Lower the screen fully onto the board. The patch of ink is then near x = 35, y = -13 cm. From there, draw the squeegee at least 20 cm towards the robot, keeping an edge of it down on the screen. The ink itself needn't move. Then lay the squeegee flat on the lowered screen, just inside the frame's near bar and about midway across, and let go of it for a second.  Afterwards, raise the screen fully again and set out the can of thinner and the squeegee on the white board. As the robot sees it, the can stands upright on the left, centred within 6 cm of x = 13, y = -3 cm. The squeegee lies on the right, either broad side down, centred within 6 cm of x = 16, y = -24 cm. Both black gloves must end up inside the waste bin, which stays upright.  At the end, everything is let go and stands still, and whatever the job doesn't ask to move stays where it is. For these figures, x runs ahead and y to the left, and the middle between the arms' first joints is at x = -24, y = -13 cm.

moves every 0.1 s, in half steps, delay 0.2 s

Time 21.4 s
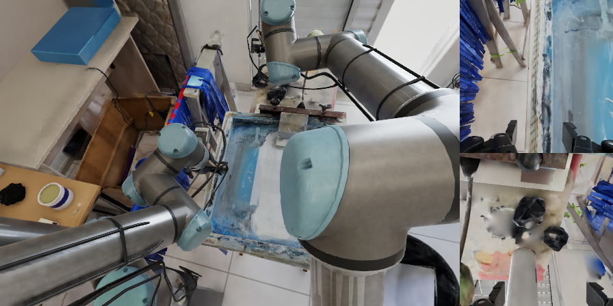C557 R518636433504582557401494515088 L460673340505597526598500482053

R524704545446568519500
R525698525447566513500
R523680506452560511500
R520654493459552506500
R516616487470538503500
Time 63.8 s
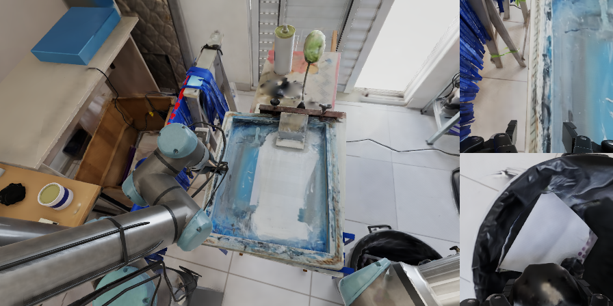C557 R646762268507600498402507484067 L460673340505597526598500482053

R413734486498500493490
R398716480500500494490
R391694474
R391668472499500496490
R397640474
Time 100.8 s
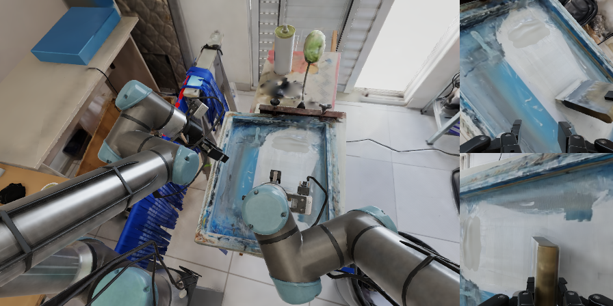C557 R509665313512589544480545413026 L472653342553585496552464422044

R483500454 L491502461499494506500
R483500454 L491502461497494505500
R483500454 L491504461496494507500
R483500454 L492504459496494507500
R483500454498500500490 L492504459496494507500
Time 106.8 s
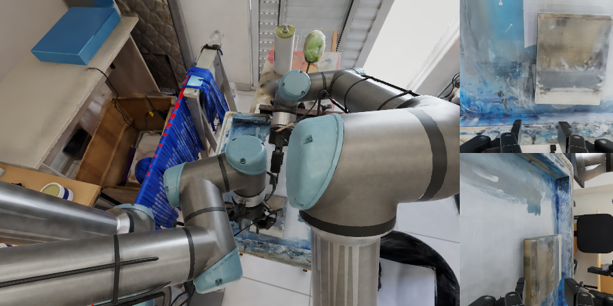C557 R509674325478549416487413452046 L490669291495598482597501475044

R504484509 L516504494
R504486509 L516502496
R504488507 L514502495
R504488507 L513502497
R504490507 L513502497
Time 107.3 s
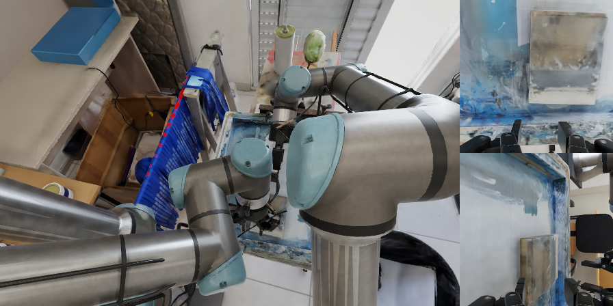C557 R510672327478549416487413452046 L492669290495598482597501475044

R502490507 L511500497
R502490507 L511500497
R503490505 L511500497
R503492505 L511500499
R503492505 L511500499
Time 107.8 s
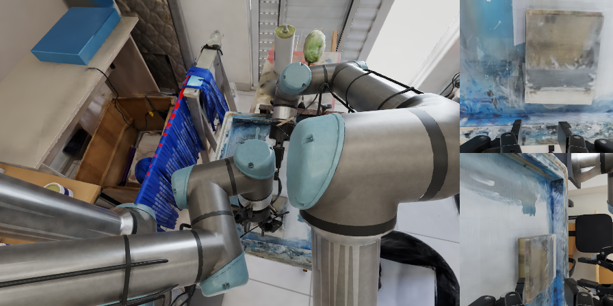C557 R510670328478549416487413452046 L493670289495598482597501475044

R503492505 L509500498
R503490505 L509500498
R503490505 L509500496
R503490505 L509500496
R502490507 L511500497
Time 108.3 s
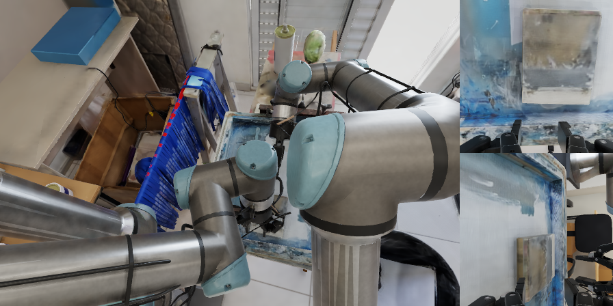C557 R510669328478549416487413452046 L494670289495598482597501475044

R503492505 L509500498
R503494505 L506500500
R503496503 L506500500
R503498503 L504498499
L504498501
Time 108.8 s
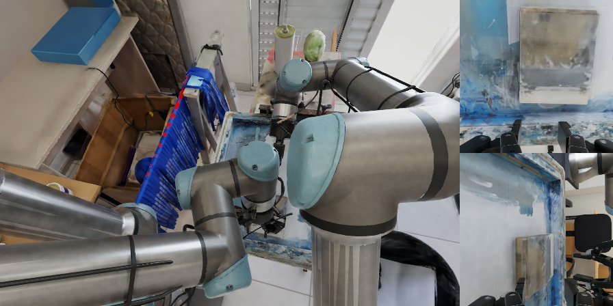C557 R510668328478549416487413452046 L495671289495598482597501475044

hold
hold
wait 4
R499506498 L500510502500500500460
R498514493 L501518502500500500460
R496522491 L503526505500498500460
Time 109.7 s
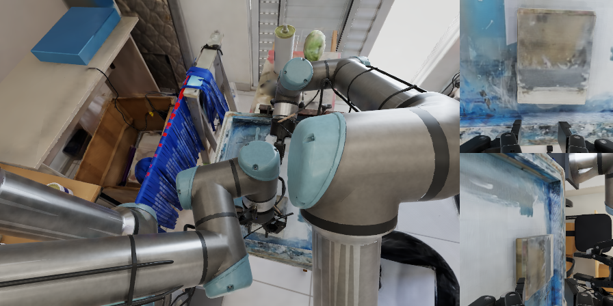C557 R510668329478549416487413452046 L495670289495598482597500474044

R497528489 L501534504
R495530488 L500536506500498502471
R495532488500498500500 L500538506500498502487
R495534486 L502538507
R495536486 L502538507
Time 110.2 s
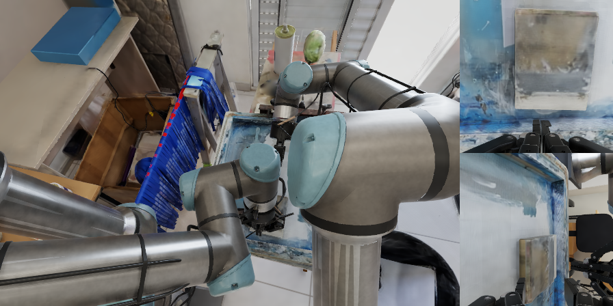C557 R510671328478550416487413452046 L496674289495598482597500475004

R496536484 L501534504
R494532484 L500528502
R494532484 L498524501
R494530484 L498522500
R494528482 L496520499
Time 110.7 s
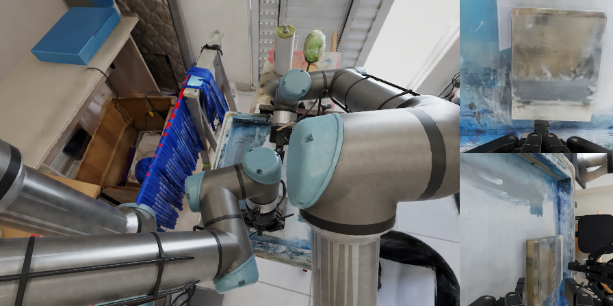C557 R510675326478550416488413451046 L497679290495598482597500476001

R494526482 L496520499
R493522480 L496518499
R493516480 L496518499
R492512475 L498514500
R491506471 L498510500
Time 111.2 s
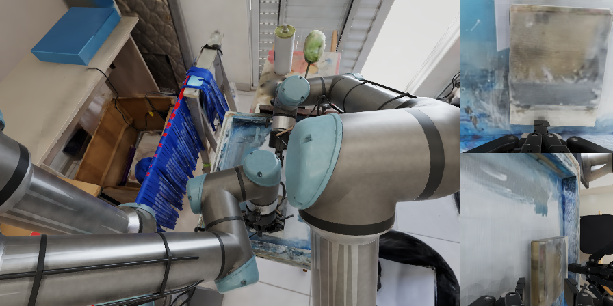C557 R509678324478550416488413452046 L497681290495598482597500476001

R489504468 L498508500
R490502466 L498506500
R490502466 L496504499
R490502466 L496502499
R490502466
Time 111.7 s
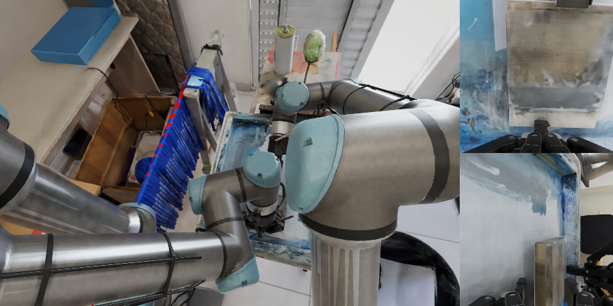C557 R508679320478550416488413452046 L497683290495598482597500476001

R488502464
R488500464
R488500464
R490500473500500500460 L496492499
R495500480500500500460 L496484499
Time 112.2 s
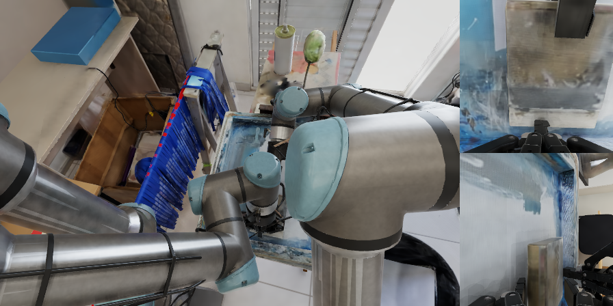C557 R507679315478550416488413452046 L497683290495598482597500476001

R495498488500500500460 L497474497
R498498493 L499468498
R497498495500500500463 L500462498
R497498497500500500475 L501462496
R497498497500500500475 L501460496
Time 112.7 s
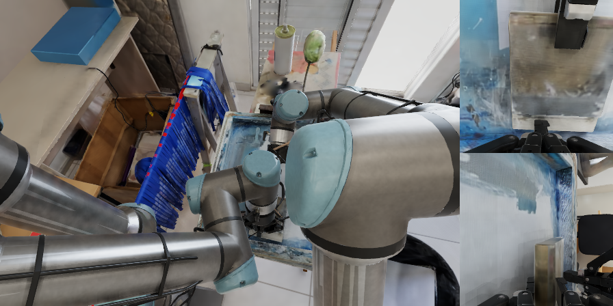C557 R507679313478550416488413452026 L496681290495598482597501476000

R497498497500500500475 L501460496
R499498498 L501460496
R499498498 L501460496
R500488502 L499458498500500500540
R501480504 L496454499500500500540
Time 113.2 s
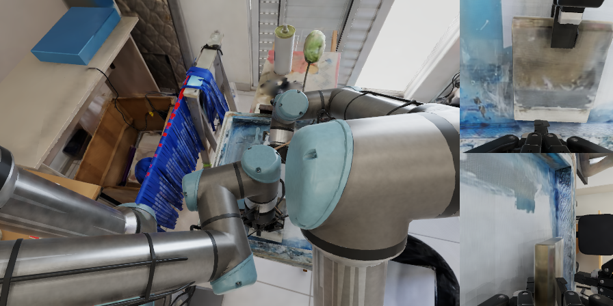C557 R506679312478550416488413451026 L496675290495598482597501476000

R502476507 L496456501500500500540
R502470509 L493456502500500498540
R503466511 L493454502500500498540
R503468511 L493458502500500498532
R505466512 L493456502500500500523
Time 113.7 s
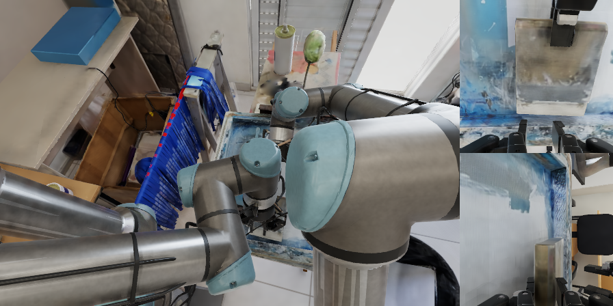C557 R506676313478550416488413452026 L495669290495598482597501476036

R505466512 L491454504500500500523
R505468512 L491458504500500500511
R504476509 L493466502
R504484507 L496478501
R503490505 L498486501
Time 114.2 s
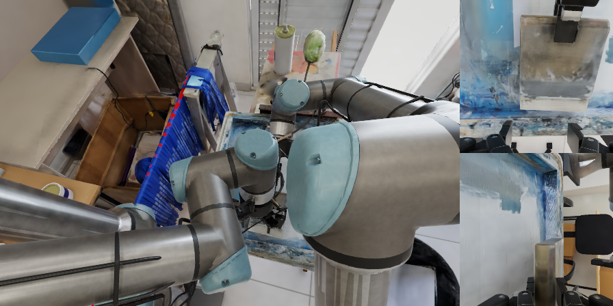C557 R506671314478550416488413452026 L494663290495598482597501476063

R503494503 L500492500
R503498503 L500494500
hold
hold
hold
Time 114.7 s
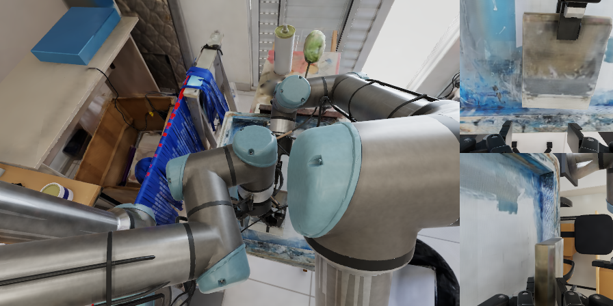C557 R507669315478550416488413452026 L494661290495598482597501476063

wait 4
R506500501498502500490
R525496506498512500490
R558492517498524500490
R595486526500542498490
R634478534500558498490
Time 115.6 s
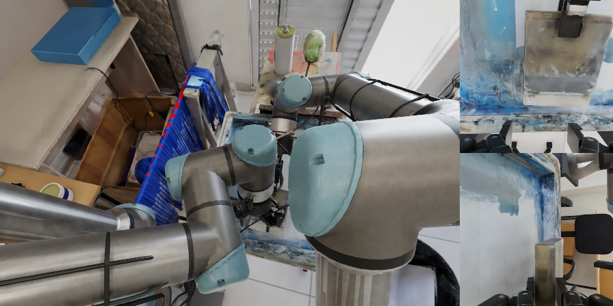C557 R508669315477550416487413452026 L494660290495598482597500476063

R668474536502574499490
R700470534502588499490
R723466525500598498490
R738466513500606500490
R746466496500612500490
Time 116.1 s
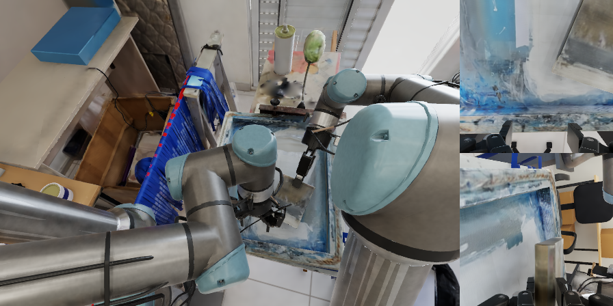C557 R529667320453550428472414458026 L494660290495598482597500476063

R748466480500614500490
R742468466500614500490
R729470453500610500490
R710474444500604500490
R686476440500596500490
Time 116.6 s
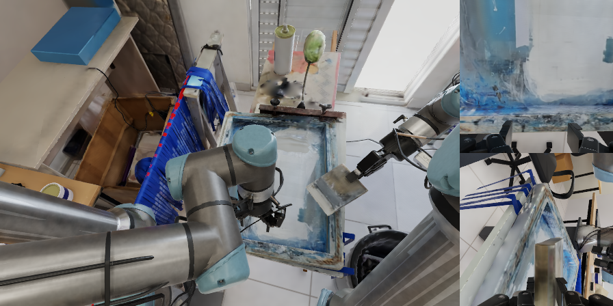C557 R565662320421550465454414480026 L494660290495598482597500476063

R657480441500584502490
R625484447501568502490
R591488459501550502490
R556492473500532500490
R533496486500518500490
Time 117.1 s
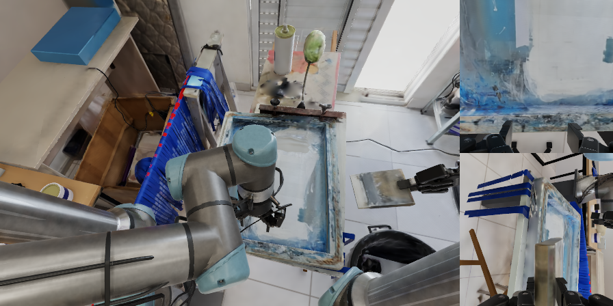C557 R592659311413550505450413503026 L494660290495598482597500476063

R517496492500510500490
R507498496
R502498499
hold
hold
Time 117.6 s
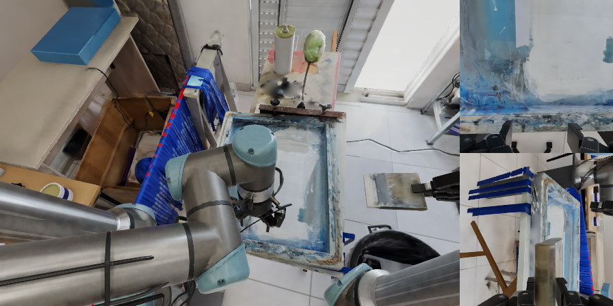C557 R597658309414550514451413508026 L494660290495598482597500476063

hold
L497506514502500499500
L490518549510500494500
L473536598519498488500
L449552654531496483500
L415562697542494480500
L379564725552492482500
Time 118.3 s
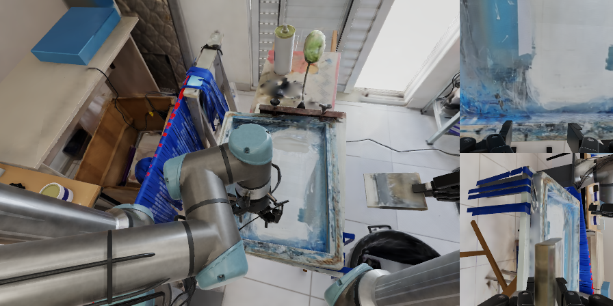C557 R597658309414550515451413509026 L492662295497599486597499476063

L395548678542494488500
L371542674545492493500
L359534658544492497500
L353526642541490500500
L371518612534492503500
